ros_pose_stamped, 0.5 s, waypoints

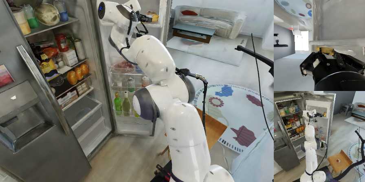R 695 -460 1499, 9 -95 -29, 100 9 0, 44. Camera 33 238 1756, 55 -51 -66, -68 -74 0
pose: {position: {x: 0.6951, y: -0.4600, z: 1.4992}, orientation: {x: 0.541, y: 0.593, z: -0.402, w: 0.440}}
gripper: {position: 0.0435}

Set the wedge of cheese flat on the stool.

pose: {position: {x: 0.6007, y: -0.3603, z: 1.5039}, orientation: {x: 0.564, y: 0.602, z: -0.387, w: 0.412}}
gripper: {position: 0.0045}
